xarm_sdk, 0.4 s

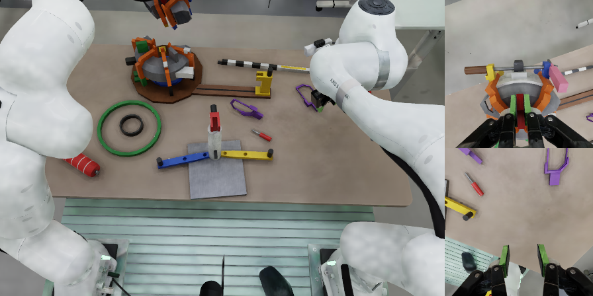R 394 -289 208, -1 0 -100, 51 -86 0, 40. L 716 178 302, 37 -11 -92, -28 -96 0, 13. Camera -150 0 1036, 44 0 -90, 2 -100 1
right.set_servo_cartesian([393.5, -288.9, 208.0, -179.9, 0.4, 30.9])
right.set_gripper_position(415)
left.set_servo_cartesian([716.1, 177.8, 301.7, 180.0, -22.9, -16.1])
left.set_gripper_position(137)

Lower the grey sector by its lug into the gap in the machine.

right.set_servo_cartesian([393.6, -289.0, 207.9, -180.0, 0.4, 30.9])
right.set_gripper_position(417)
left.set_servo_cartesian([722.8, 176.6, 235.5, 180.1, -11.9, -16.0])
left.set_gripper_position(0)
